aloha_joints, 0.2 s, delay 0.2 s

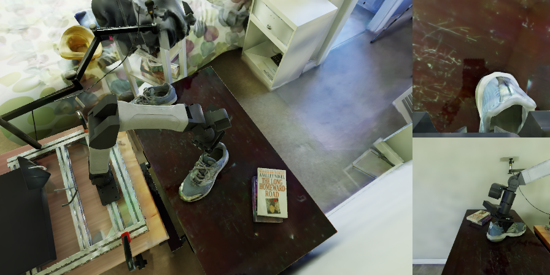R joints -12 113 88 -50 -7 -38, 393 -88 83, 28 7 -96, 44 -90 7, 39. Camera 234 -416 932, 20 40 -90, 90 -44 0
[-0.207, 1.977, 1.541, -0.872, -0.121, -0.655, 0.52]

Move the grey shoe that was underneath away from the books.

[-0.207, 1.987, 1.500, -0.782, -0.125, -0.655, 0.54]
